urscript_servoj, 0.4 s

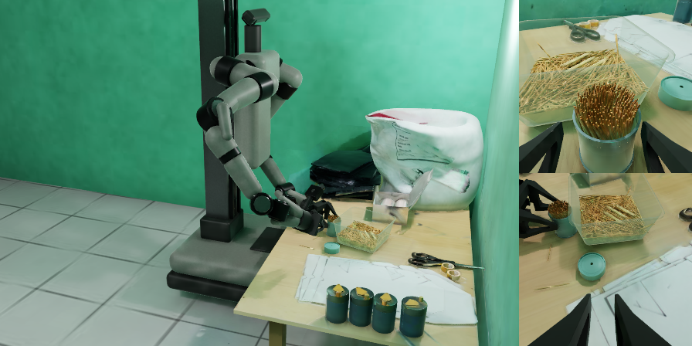R joints 11 85 -25 -94 39 -36 -46, 363 -310 139, 34 79 -52, 92 -39 0, 19. L joints 38 12 -28 -89 -20 -24 6, 353 -66 41, 87 -45 -20, -46 -89 -1, 63. Torso joints 298. Base. Camera 684 -1748 848, -32 88 -34, 94 34 0
servoj([0.1996, 1.4904, -0.4376, -1.6460, 0.6856, -0.6284, -0.8072]) # right
rq_move(201) # right
servoj([0.6629, 0.2118, -0.4877, -1.5608, -0.3505, -0.4136, 0.0981]) # left
rq_move(78) # left
set_torso([0.298])
set_base([0.000, 0.000, 0.0000])

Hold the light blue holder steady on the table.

servoj([0.1996, 1.4904, -0.4368, -1.6460, 0.6856, -0.6284, -0.8072]) # right
rq_move(200) # right
servoj([0.6268, 0.1930, -0.5061, -1.5145, -0.3409, -0.4135, 0.1135]) # left
rq_move(73) # left
set_base([0.000, 0.000, 0.0006])
